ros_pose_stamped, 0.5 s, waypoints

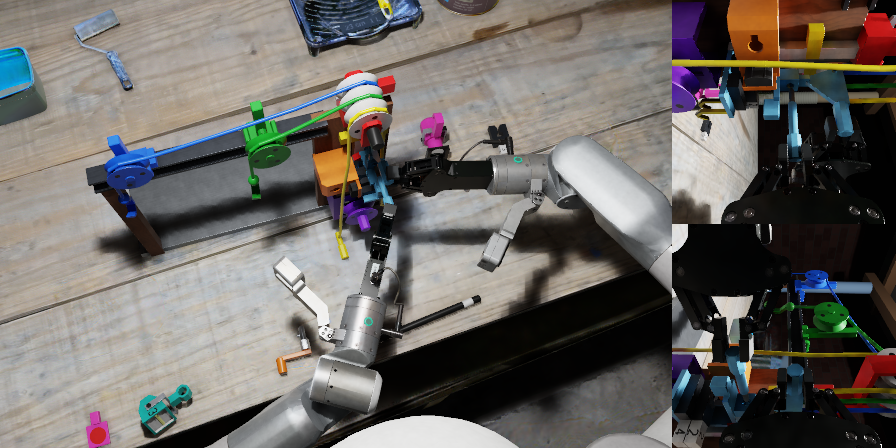R 478 -173 276, 30 96 1, -2 0 100, 14. L 444 -155 226, 84 -55 0, 0 -1 100, 12. Camera 119 34 1067, 37 -12 -92, -31 -95 0
right_pose: {position: {x: 0.4776, y: -0.1728, z: 0.2761}, orientation: {x: 0.100, y: 0.697, z: 0.702, w: 0.112}}
right_gripper: {position: 0.0142}
left_pose: {position: {x: 0.4445, y: -0.1547, z: 0.2265}, orientation: {x: 0.623, y: 0.335, z: 0.339, w: 0.621}}
left_gripper: {position: 0.0122}

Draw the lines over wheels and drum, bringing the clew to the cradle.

right_pose: {position: {x: 0.4777, y: -0.1727, z: 0.2698}, orientation: {x: 0.101, y: 0.696, z: 0.702, w: 0.111}}
right_gripper: {position: 0.0000}
left_pose: {position: {x: 0.4444, y: -0.1547, z: 0.2264}, orientation: {x: 0.623, y: 0.335, z: 0.339, w: 0.620}}
left_gripper: {position: 0.0000}
